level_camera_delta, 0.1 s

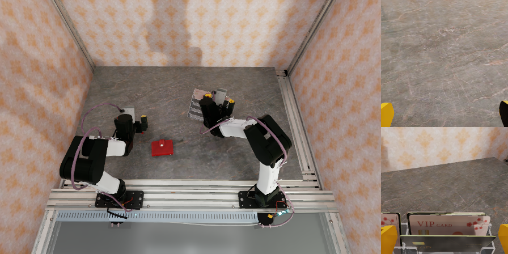R 143 813 609, 33 29 90, 94 -4 -33, 92. L -285 874 539, -8 47 88, 100 3 8, 93. Camera 938, 0 87 49, 100 0 0

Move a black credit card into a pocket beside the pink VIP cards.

R501505501503499502501 L500500500500500500500
